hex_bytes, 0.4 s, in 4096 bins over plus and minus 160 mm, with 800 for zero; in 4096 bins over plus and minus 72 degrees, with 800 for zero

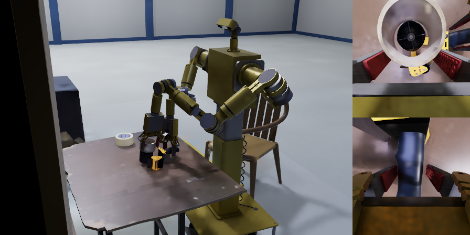R -39 855 1755, -2 99 -16, -70 10 70, 60. L -140 771 1649, -16 98 14, 86 7 50, 76. Camera 882, 0 34 94, 100 0 0

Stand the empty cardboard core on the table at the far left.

7FE7FD72E8048127FD3393D95997B67DD7FF7BE3B8
